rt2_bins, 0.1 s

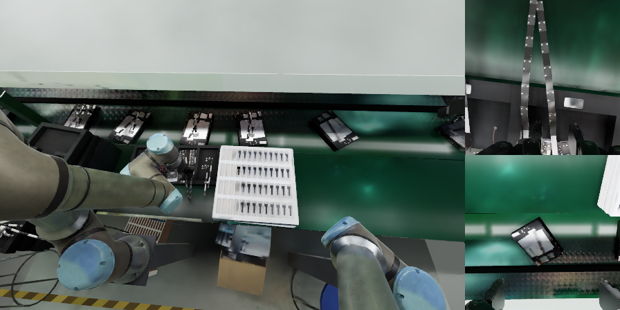R 373 -469 543, 46 0 -89, 0 100 1, 88. L 362 293 59, 1 -1 -100, -14 99 -1, 28. Camera 80 5 886, 43 7 -90, 7 -100 -4

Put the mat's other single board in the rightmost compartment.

0 128 128 128 128 128 128 0 128 128 123 128 128 128 172
